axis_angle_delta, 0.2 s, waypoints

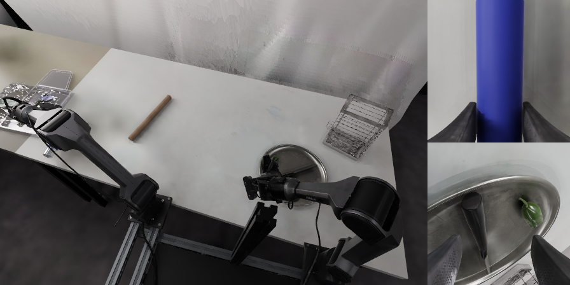R 234 -89 62, 60 -15 -78, 73 51 46, 60. L 158 783 44, 24 15 -96, 14 -98 -12, 36. Camera -183 20 833, 53 16 -83, 30 -95 1

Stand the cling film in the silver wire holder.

right position: 0.1 0.1 1.9; rotation: 0.61 0.08 -0.79 5.0; gripper: 6.2
left position: 2.0 0.1 5.5; rotation: 0.92 -0.31 -0.23 6.3; gripper: 0.0
